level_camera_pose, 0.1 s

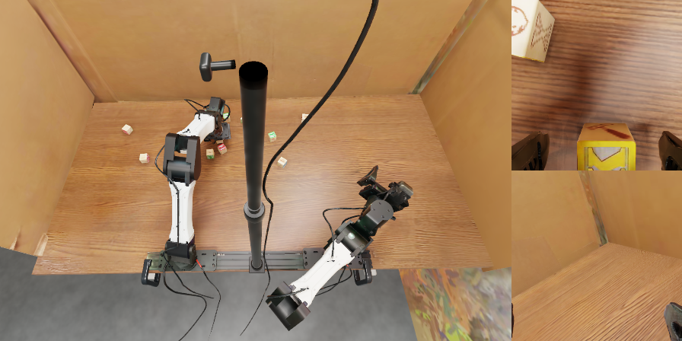R 392 750 373, 54 4 84, 79 32 -53, 97. L -188 961 700, -5 93 37, 99 0 13, 63. Camera 989, -2 88 48, 100 2 0
R598688343554504584579532447097 L453740425495593537599500513063

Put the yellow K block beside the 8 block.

L453741425494593536599501513062
